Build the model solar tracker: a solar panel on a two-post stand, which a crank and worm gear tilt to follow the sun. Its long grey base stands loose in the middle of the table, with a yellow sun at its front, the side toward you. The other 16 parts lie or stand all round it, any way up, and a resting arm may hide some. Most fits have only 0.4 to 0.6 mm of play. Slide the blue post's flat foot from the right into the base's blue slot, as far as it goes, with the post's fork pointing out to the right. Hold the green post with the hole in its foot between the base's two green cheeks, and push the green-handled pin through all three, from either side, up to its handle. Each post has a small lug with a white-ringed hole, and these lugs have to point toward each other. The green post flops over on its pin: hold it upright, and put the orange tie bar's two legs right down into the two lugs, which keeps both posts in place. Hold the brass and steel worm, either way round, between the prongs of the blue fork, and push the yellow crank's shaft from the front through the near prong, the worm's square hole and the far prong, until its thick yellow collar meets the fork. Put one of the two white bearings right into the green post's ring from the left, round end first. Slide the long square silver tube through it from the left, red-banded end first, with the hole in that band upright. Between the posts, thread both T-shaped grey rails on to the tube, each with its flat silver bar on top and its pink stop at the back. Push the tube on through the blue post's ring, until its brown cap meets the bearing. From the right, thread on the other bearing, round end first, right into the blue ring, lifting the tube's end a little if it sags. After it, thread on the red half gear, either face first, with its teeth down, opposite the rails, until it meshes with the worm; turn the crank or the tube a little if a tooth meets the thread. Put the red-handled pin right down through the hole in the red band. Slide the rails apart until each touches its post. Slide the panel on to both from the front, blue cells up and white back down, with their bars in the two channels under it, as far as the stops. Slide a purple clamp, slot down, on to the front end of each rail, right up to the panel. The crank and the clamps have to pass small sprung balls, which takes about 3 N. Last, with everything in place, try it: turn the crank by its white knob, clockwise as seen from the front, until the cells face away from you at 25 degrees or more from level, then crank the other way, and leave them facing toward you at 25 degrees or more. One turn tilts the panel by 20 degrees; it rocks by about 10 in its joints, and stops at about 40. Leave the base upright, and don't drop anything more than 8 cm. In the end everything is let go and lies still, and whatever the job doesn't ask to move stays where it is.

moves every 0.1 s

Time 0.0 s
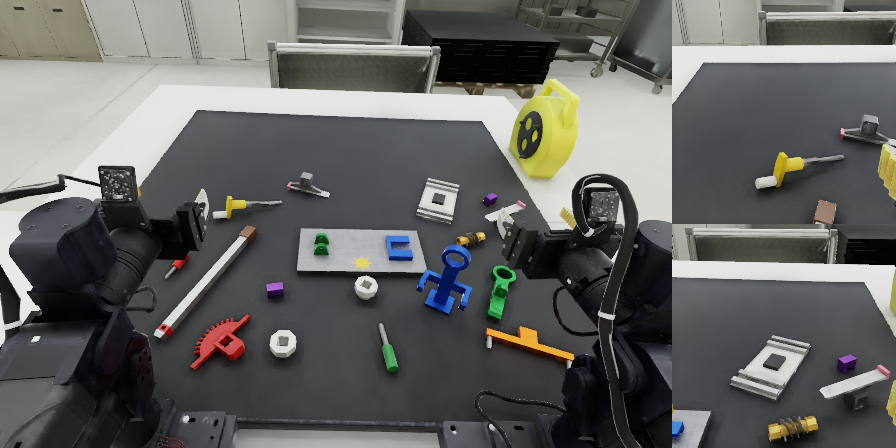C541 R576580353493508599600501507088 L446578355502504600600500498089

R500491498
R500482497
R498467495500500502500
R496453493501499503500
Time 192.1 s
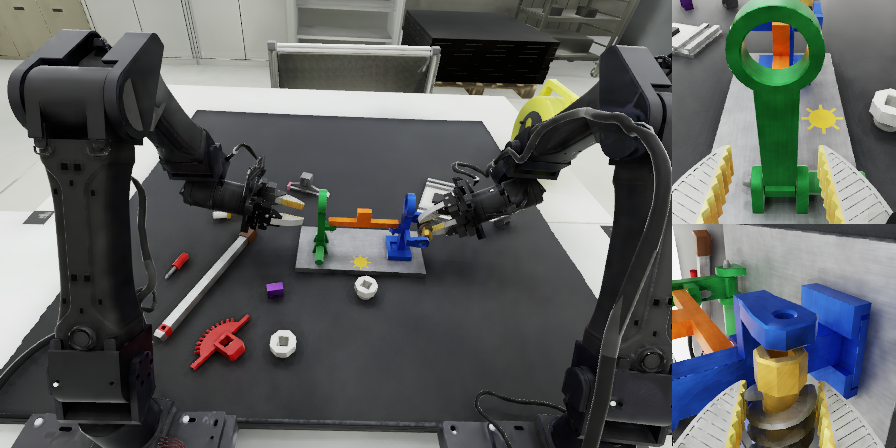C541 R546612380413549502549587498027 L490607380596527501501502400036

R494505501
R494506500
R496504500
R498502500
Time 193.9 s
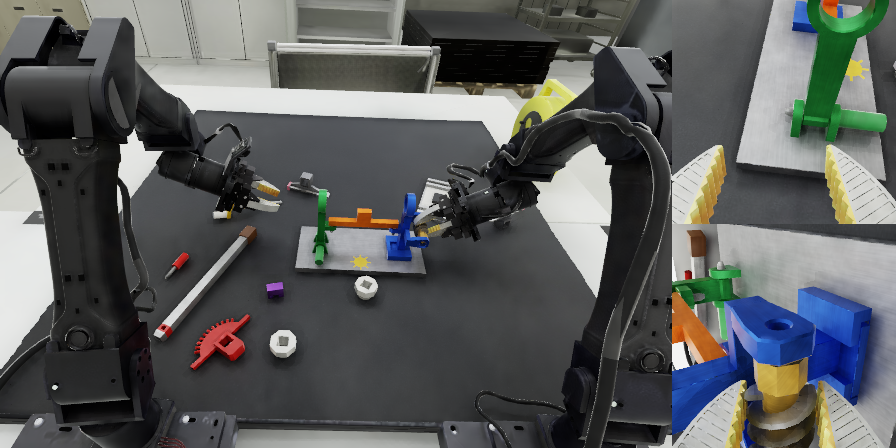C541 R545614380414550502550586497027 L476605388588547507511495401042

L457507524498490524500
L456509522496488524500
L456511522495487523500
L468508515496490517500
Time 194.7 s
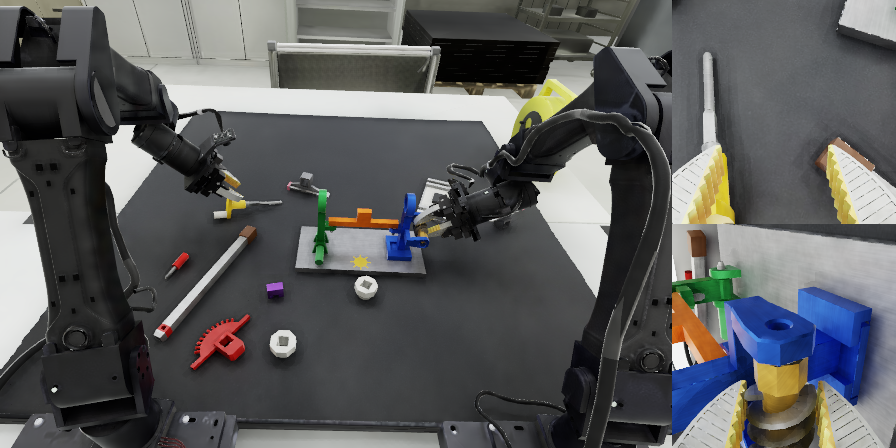C541 R545614380414550502550586497027 L456610399563575519532497405044

L475512511497490511500
L477511511497491510500
L479509511498492509500
L484506510499494507500
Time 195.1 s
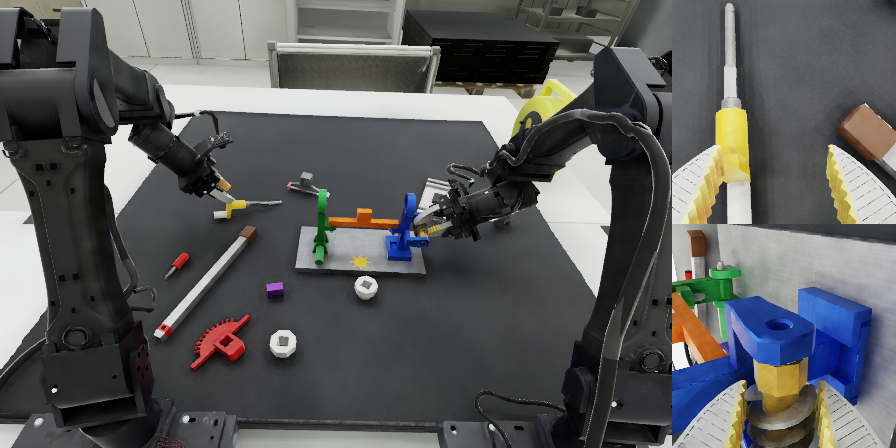C541 R545614380414550502550586497027 L451613401555581520538497408044

L487507509499495506500
L490507510500495505500
L491508510500495505500
L492509509500495504500
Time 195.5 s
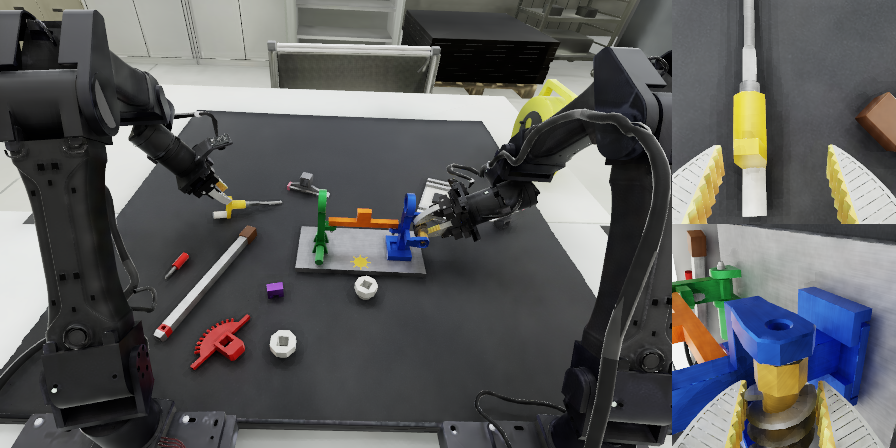C541 R545614380414550502550586497027 L449614402551583522541498409044

L493509508500496504500
L494509507499496504500
L495507505499497503500
L497505504500498502500
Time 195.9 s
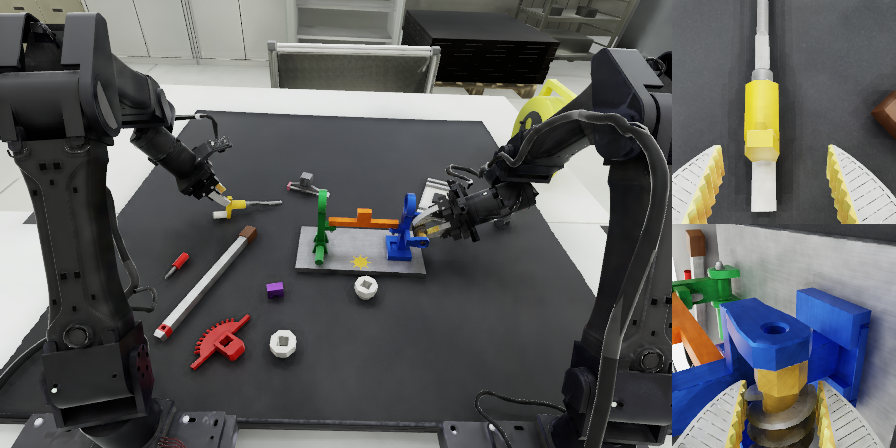C541 R544614380413550502550587498027 L447616404548585522544498410044

L498502504
L498502504
L498502503
L498502503
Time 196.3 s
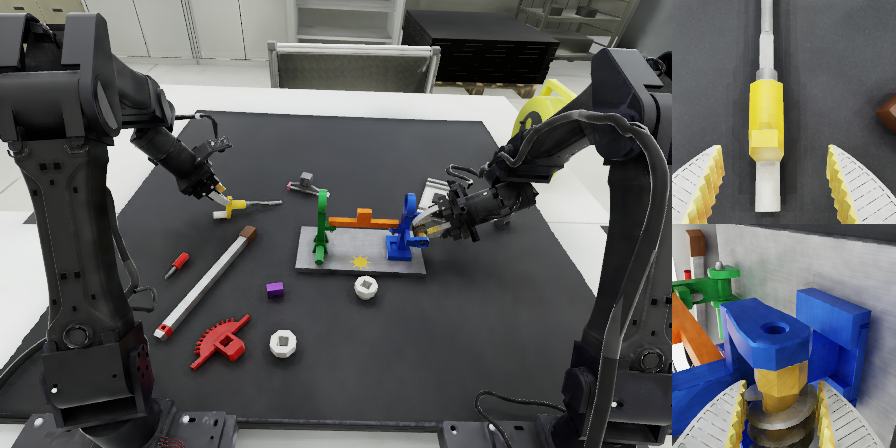C541 R544614380413550502550587498027 L447616404548585523545499411044

L499502503
L499501502
hold
hold
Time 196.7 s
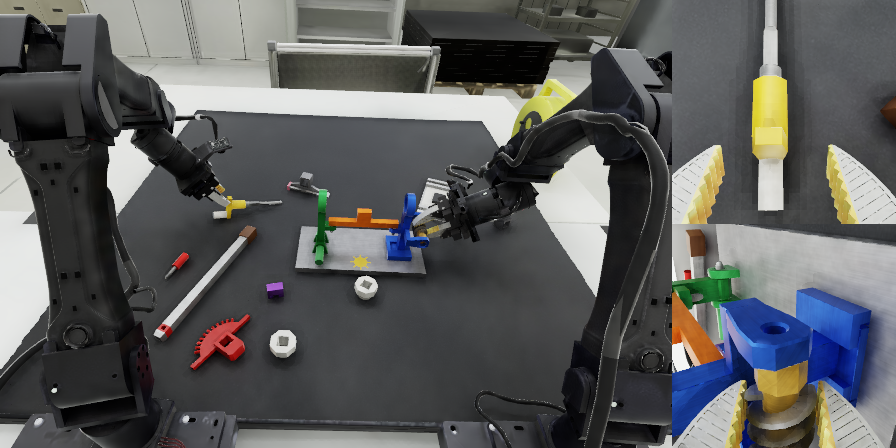C541 R544614380413550502550587498027 L446617404547585523545499411044

hold
hold
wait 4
L504507503
L507512506
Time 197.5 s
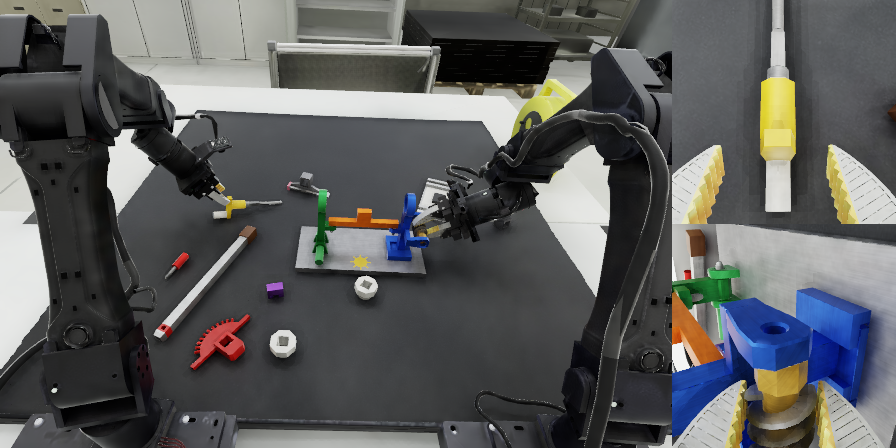C541 R544614380413550502550587498027 L446618406547585524546500411044

L507514505
L509512503
L508509503
L507508502
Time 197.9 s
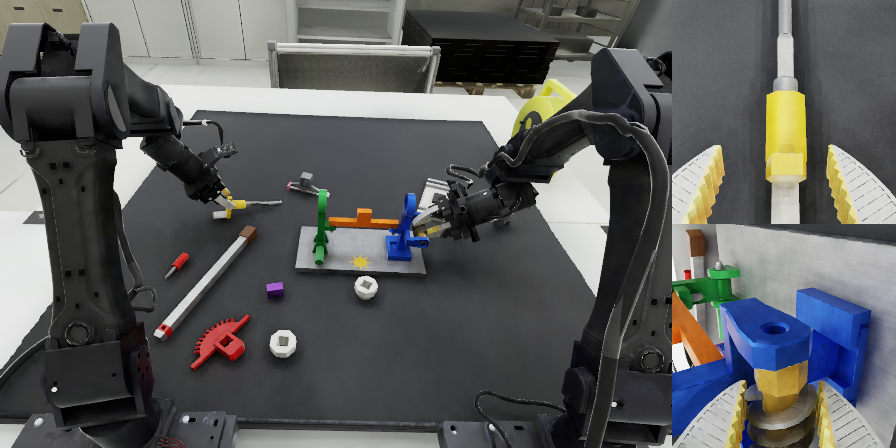C541 R544614380413550502550587498027 L448621407547585524546500411044

L507508501500500500500
L506509500
L507510498
L507513495
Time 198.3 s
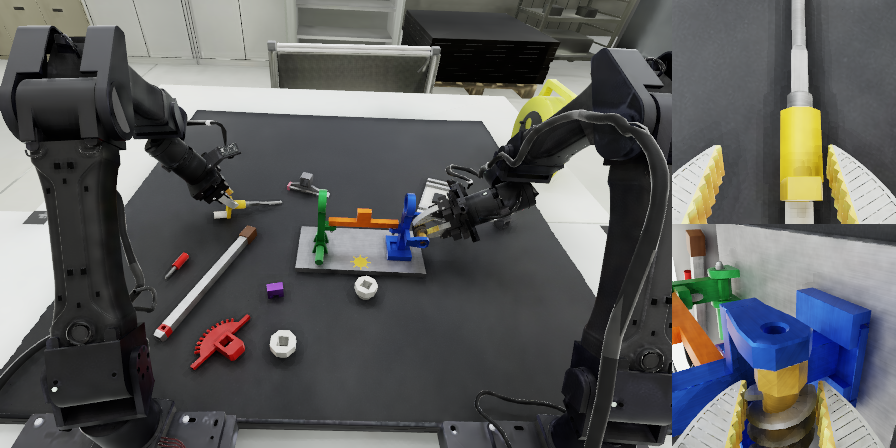C541 R544614380413550502550587498027 L449623410547584527546503411044

L506511494
L505509492497500500500
L504508492
L504507492
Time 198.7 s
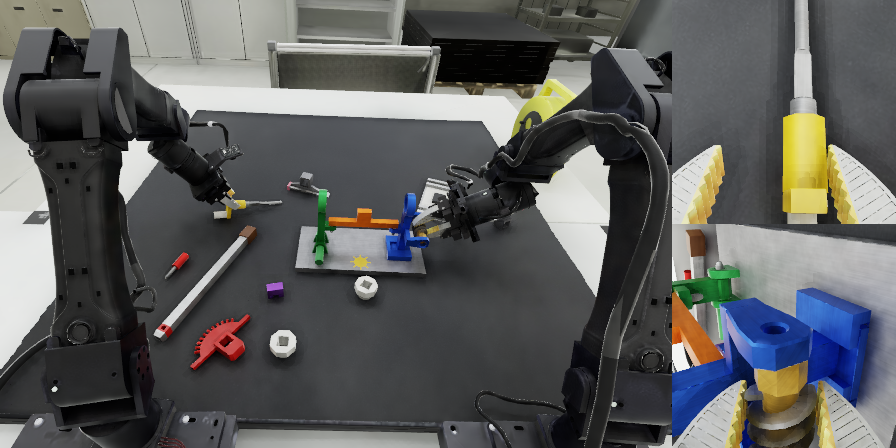C541 R544614380413550502550587498027 L450623410546584527546503411044

L504507491497501500500
L504507491497501500500
L503506492
L502504495
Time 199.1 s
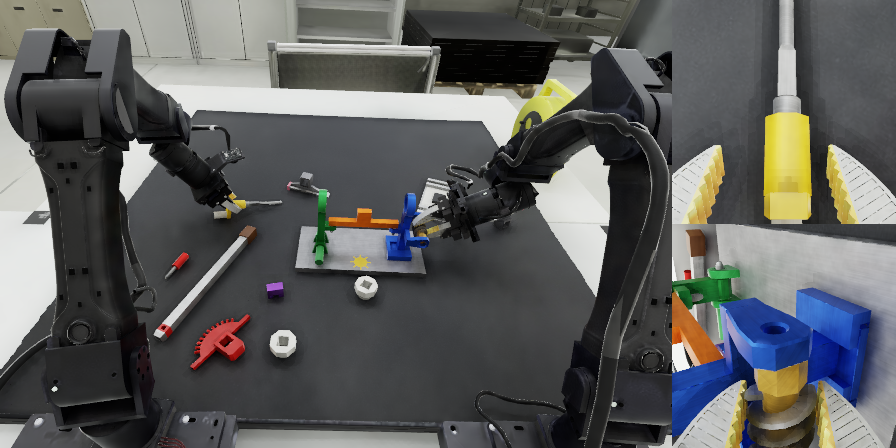C541 R544614380413550502550587498027 L450625408546585525546501411044

L500502498
L500500499
L500500499500500500460
L500500499500500500460
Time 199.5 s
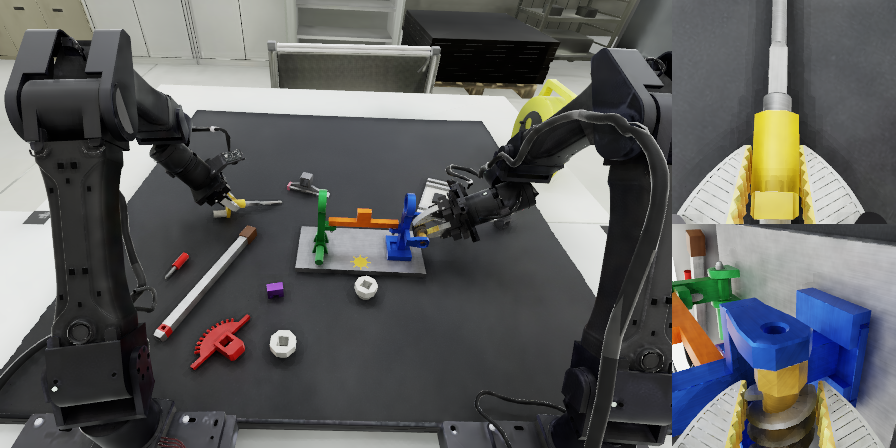C541 R544614380413550502550587498027 L451625408546585525546501411019

L500500500500500500481
L500500500500500500483
L500500500500500500483
L500500500500500500483
L500493500
L500487501
L500476502
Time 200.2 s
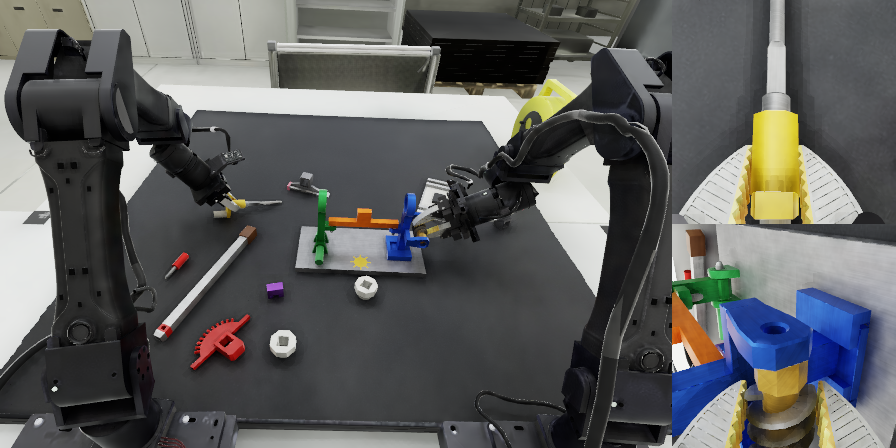C541 R544614380413550502550587498027 L451625408547585524546500411018

L499464503
L498465509505500501490
L498467514508500501490
L498469514508500501490
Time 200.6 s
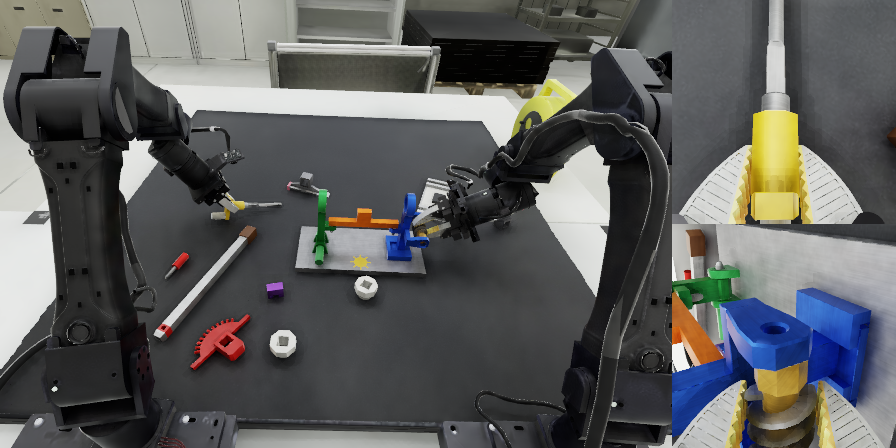C541 R544614380413550502550587498027 L451624405547586519546495411018

L499470514508500501490
L499470514508500501490
L499470514508500500490
L499474512507500500490
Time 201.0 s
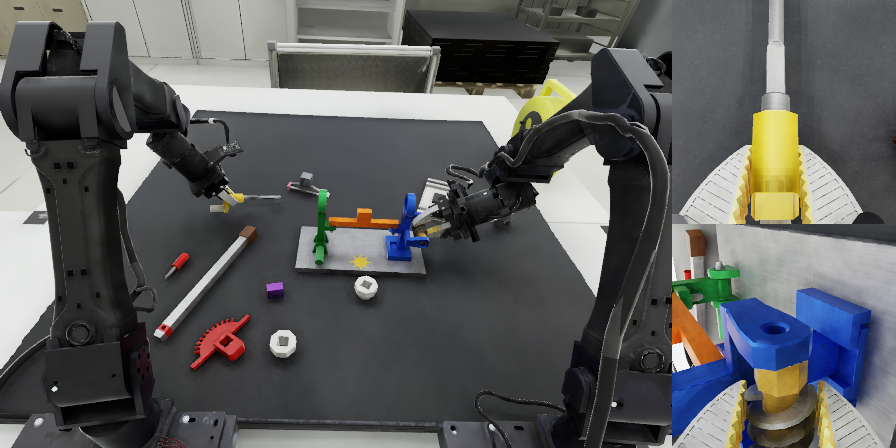C541 R544614380413550502550587498027 L450620407546586522546498411018

L500484507504500500490
L501496501
L501502499
L501502499
L501502499
L501502499
L501502499
L501502499
L501502499
L501502499
L501502499
L500502499
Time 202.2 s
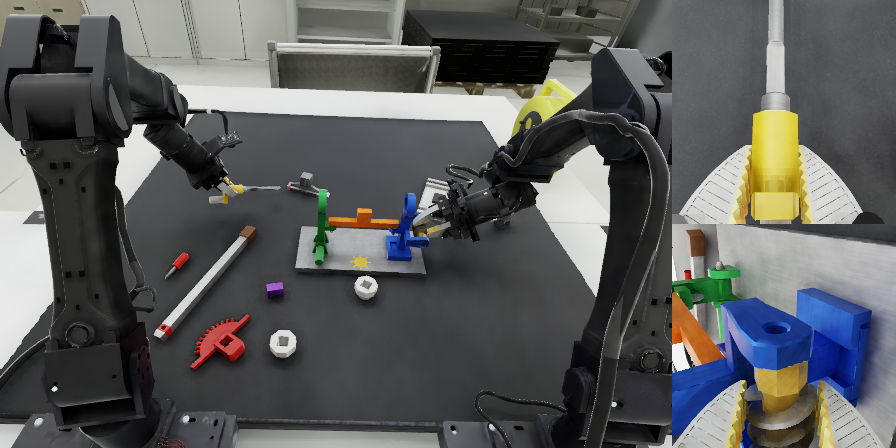C541 R544614380413550502550587498027 L450616409546585525546502411018

L500502499
L500502499
L500502499
L500502499
L500502499
L500502499
L500488502
L500473505
L501452512
L503439516503499501490
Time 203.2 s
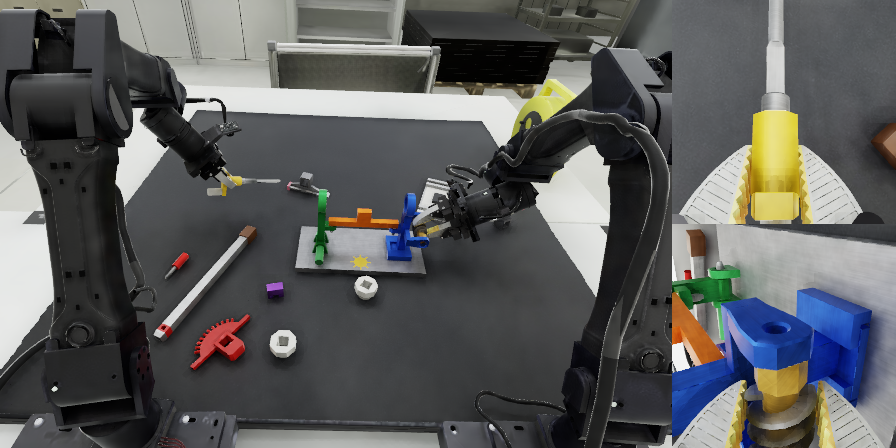C541 R544614380413550502550587498027 L451610408547586521546497411018

L511434511501498502490
L518433508499497503490
L526449503496495506490
L529466502495492507490
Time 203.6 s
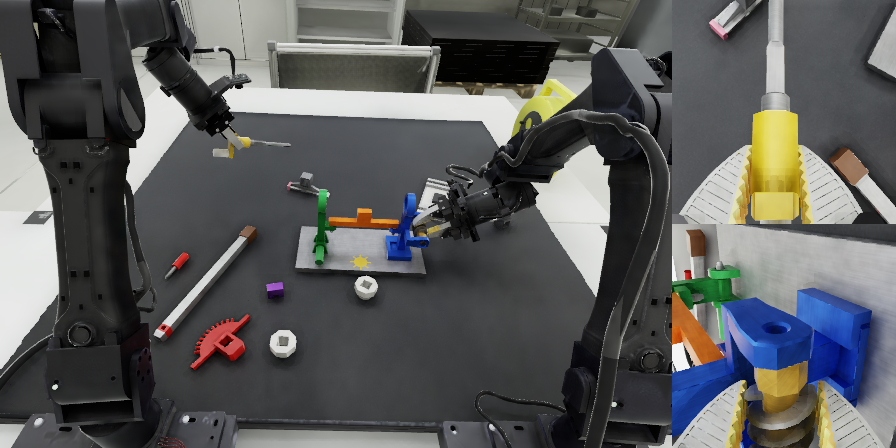C541 R544614380413550502550587498027 L459586409545587519546495412018

L530483498491490508490
L530494495490488509490
L531501495491487510490
L531506492490487511490
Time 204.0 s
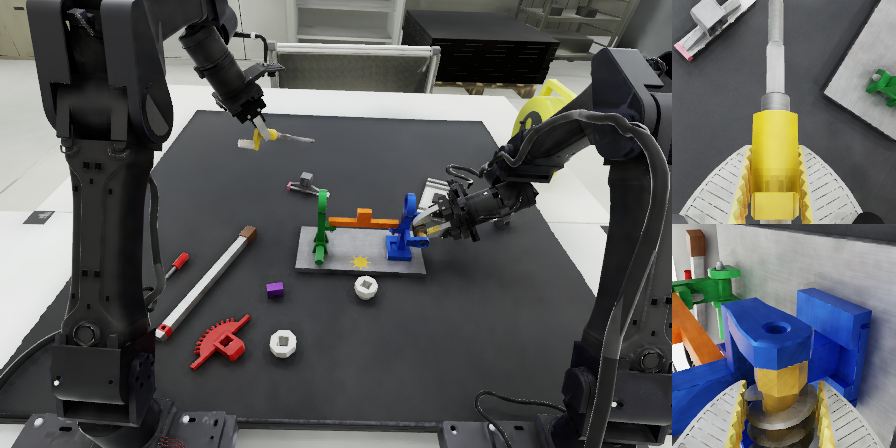C541 R544614380413550502550587498027 L473581405539591513553490416018

L517506496493489509490
L516506497495488509490
L519508493495487511490
L525507488495486512490
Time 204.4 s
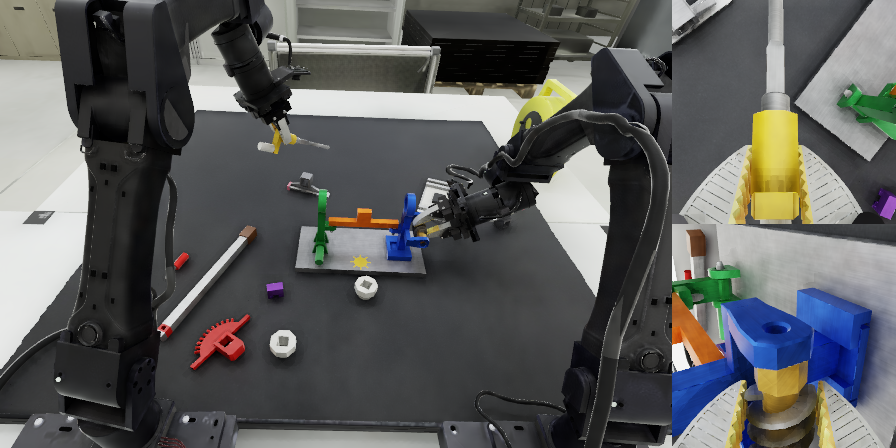C541 R544614380413550502550587498027 L483581402531594510561489421018

L519505491496489510490
L516503488498488509490
L516501487500486510490
L521500483500485512490
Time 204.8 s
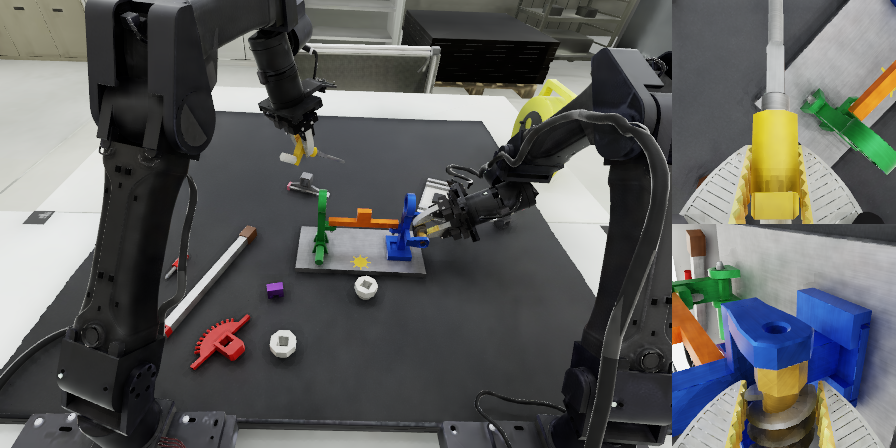C541 R544614380413550502550587498027 L493584396523597506568489428018

L516494488503489509490
L514491487505487508490
L512490484506485509490
L517490481508484510490
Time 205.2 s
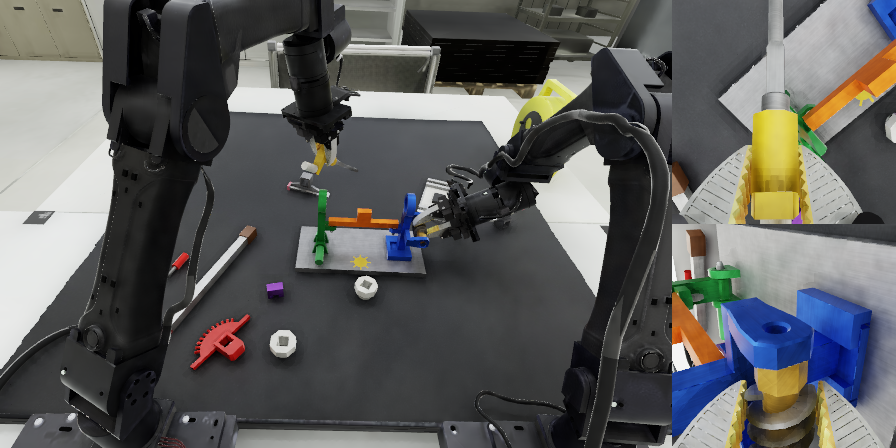C541 R544614380413550502550587498027 L502584389515599508575494434018

L513491487507488507490
L511492486508487506490
L509493485509485507490
L513492479510483508490
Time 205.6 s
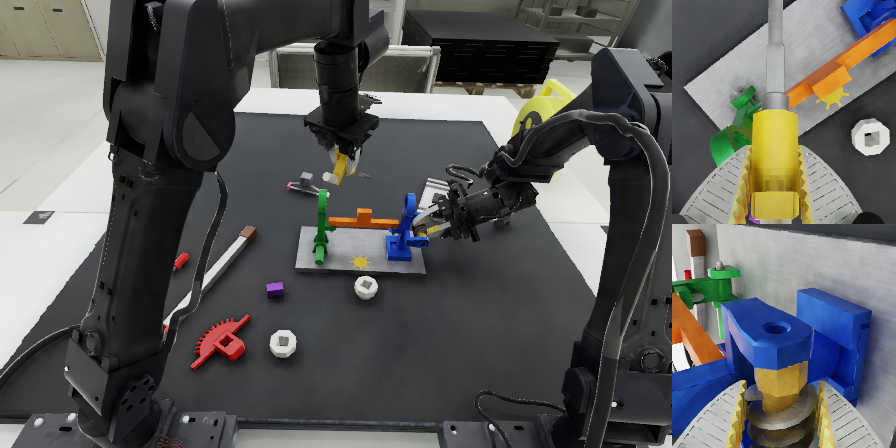C541 R544614380413550502550587498027 L510584381509599512581500441018

L511491485510487506490
L509492486511486504490
L508493484513484503490
L511492478514483504490
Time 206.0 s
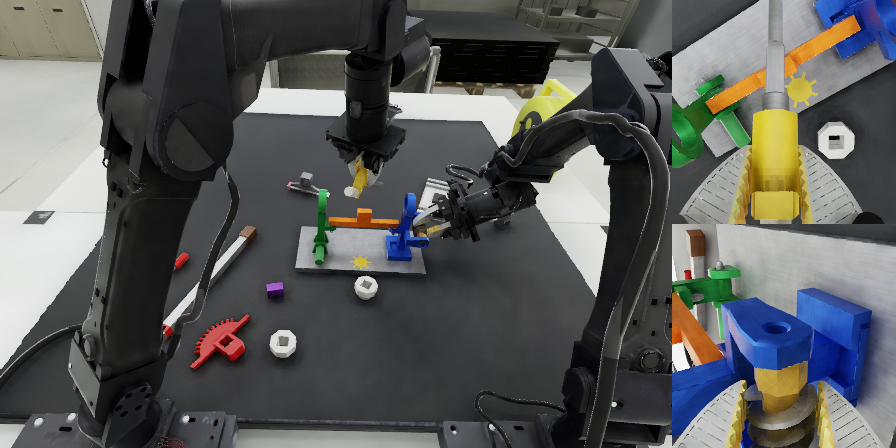C541 R544614380413550502550587498027 L516584373505598518585505448018

L508491485512487503490
L506492486513485501490
L505494485515483500490
L508493478516483500490
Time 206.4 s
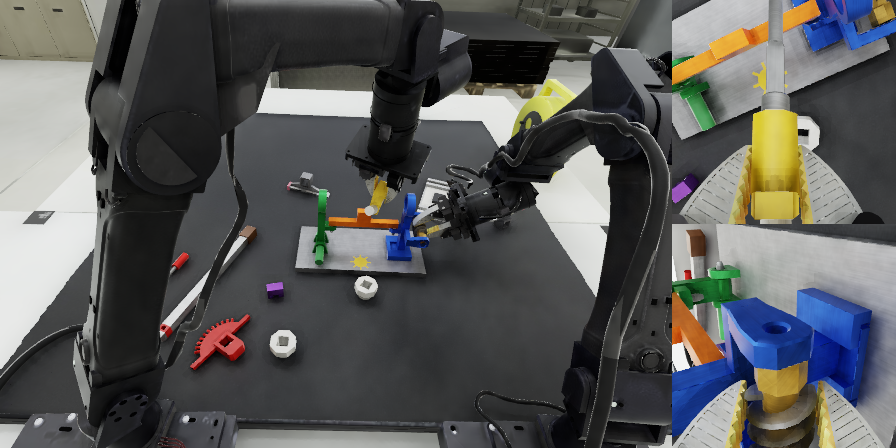C541 R544614380413550502550587498027 L524584362501596527590510459018

L512493473517483497490
L511494475518482495490
L507495479518482495490
L506496480518482493490
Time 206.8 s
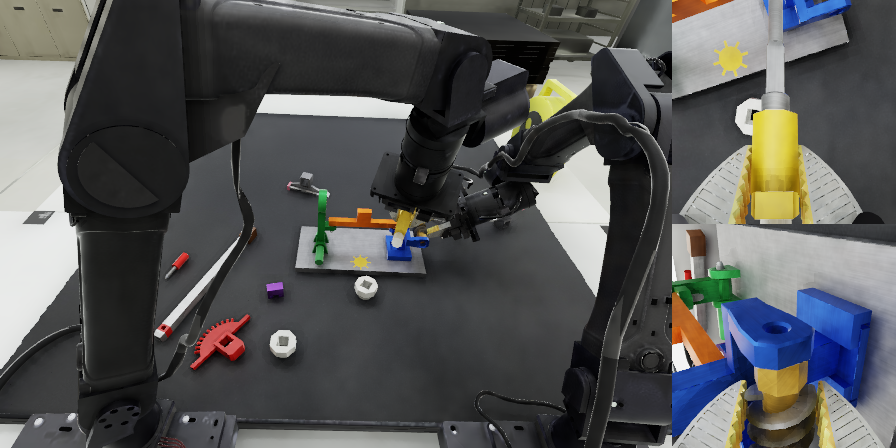C541 R544614380413550502550587498027 L531585349503593538595510470018

L507498479519482491490
L505497482517483492490
L506499483517484490490
L508502483518484487490
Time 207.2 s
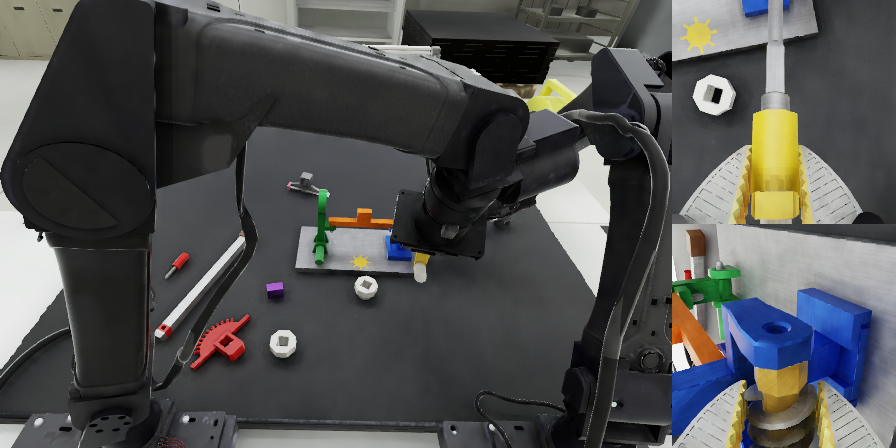C541 R544614380413550502550587498027 L536587340505588547598505480018

L505503485516485488490
L506507487515486487490
L509511490515486485490
L508513491515487486490
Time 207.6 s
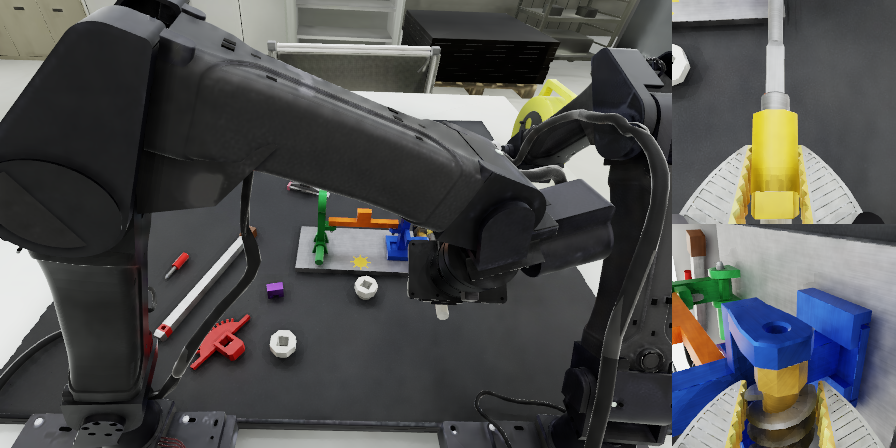C541 R544614380413550502550587498027 L542594329514581556599490490018

L508520498514489488490
L508529507512490490490
L504533513511491494490
L498536520510492499490
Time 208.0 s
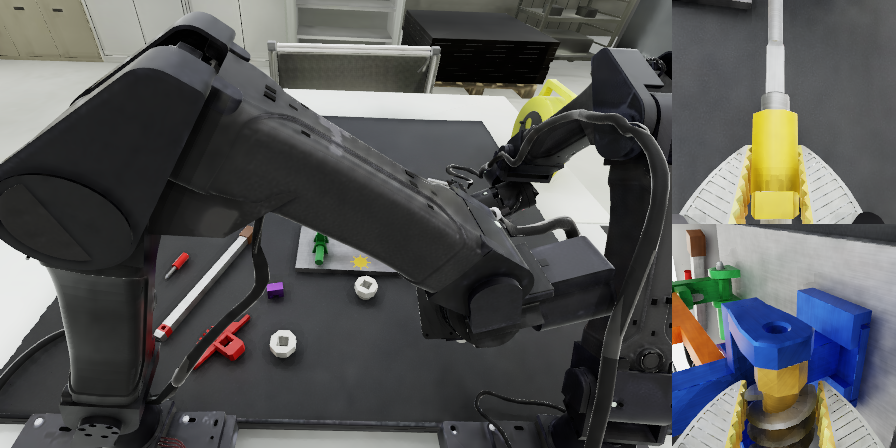C541 R544614380413550502550587498027 L548602327522575562597475496018

L496531525509493500490
L494522523508495502490
L490518527508495503490
L490515528508496504490
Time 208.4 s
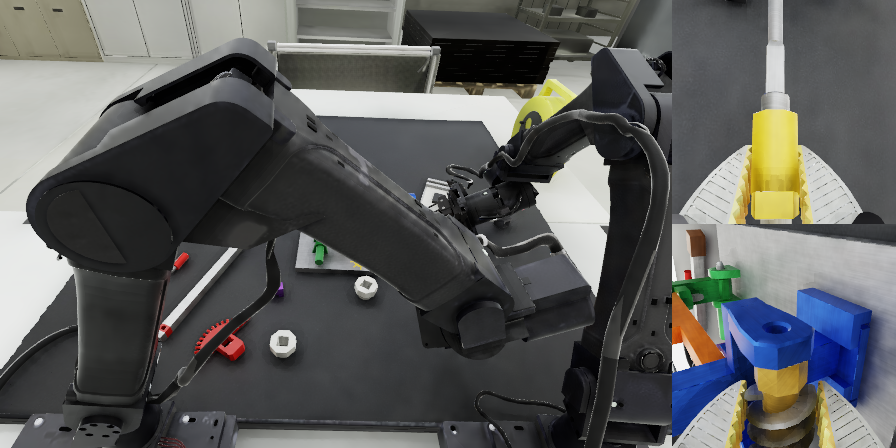C541 R544614380413550502550587498027 L549609331524574564596471498018

L489515527508497505490
L488514524507498506490
L488512521507498506490
L489510520507498506490
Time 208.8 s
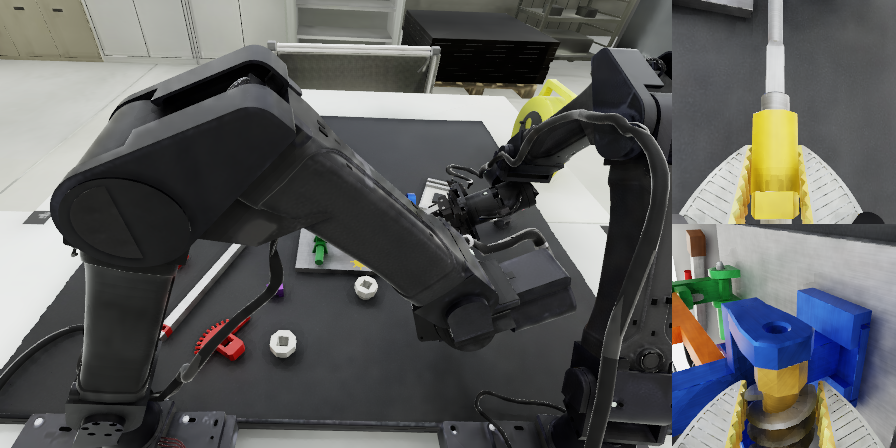C541 R544614380413550502550587498027 L549611335523573565595470499018

L489511519506498506490
L489511519506498506490
L489511519506498506490
L489511518506499506490
